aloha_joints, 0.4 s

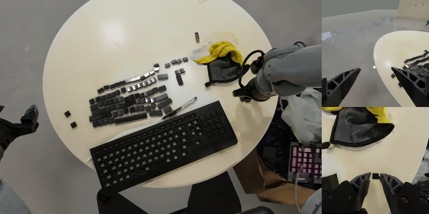R joints -147 34 101 -109 143 16 -26, 351 -346 18, 17 -4 -98, -16 -99 1, 26. L joints 91 -81 -116 -117 27 51 -62, 464 308 147, 79 -21 -57, -28 -96 -3, 79. Camera 105 24 798, 36 -11 -93, -30 -96 0
[1.580, -1.419, -2.023, -2.048, 0.478, 0.886, -1.086, 1.00, -2.562, 0.596, 1.754, -1.897, 2.495, 0.271, -0.462, 0.33]

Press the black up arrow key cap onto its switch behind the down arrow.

[1.580, -1.419, -2.023, -2.048, 0.478, 0.886, -1.086, 1.00, -2.563, 0.597, 1.755, -1.896, 2.496, 0.270, -0.461, 0.06]
